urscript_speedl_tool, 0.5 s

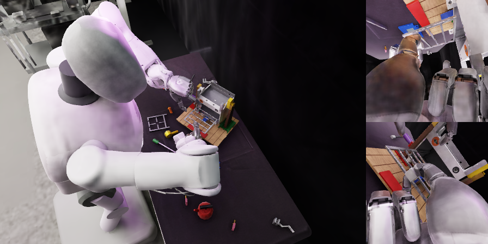R 46 944 628, -11 2 99, 2 -100 3, 15, tips -47 -82 193, -45 -106 194, -27 -77 96, -7 -80 91, 11 -88 81. L 34 903 707, 51 82 -26, 82 -55 -12, 67, tips -57 57 196, -57 136 197, -27 77 97, -6 80 92, 12 87 83. Camera 1063, -1 83 56, 100 1 0

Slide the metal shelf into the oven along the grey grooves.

speedl(in_tool([-0.013, -0.001, 0.011, 0.00, 0.00, 0.00]), a=5) # right
rq_move(255) # right
set_thumb([0.000, 0.000, 0.000]) # right
set_index([0.000, 0.000, 0.000]) # right
set_middle([0.000, 0.000, 0.000]) # right
set_ring([0.000, 0.000, 0.000]) # right
set_little([0.000, 0.000, 0.000]) # right
speedl(in_tool([0.001, 0.001, 0.000, 0.00, 0.00, 0.00]), a=5) # left
rq_move(71) # left
set_thumb([0.000, 0.000, 0.000]) # left
set_index([0.000, 0.000, 0.000]) # left
set_middle([0.000, 0.000, 0.000]) # left
set_ring([0.000, 0.000, 0.000]) # left
set_little([0.000, 0.000, 0.000]) # left
